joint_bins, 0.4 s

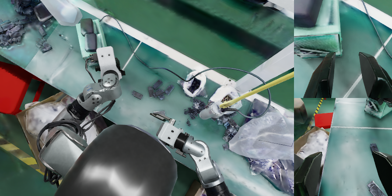R joints -27 -44 44 -23 23 9 43, 154 36 101, -7 94 -34, 100 7 0, 62. L joints -12 34 -1 -27 -70 31 78, 275 272 76, 58 54 -60, 67 -74 -1, 31. Camera 110 13 728, 18 11 -98, 54 -84 0

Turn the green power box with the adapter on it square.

128 128 128 128 128 128 128 194 120 108 123 152 162 120 114 81
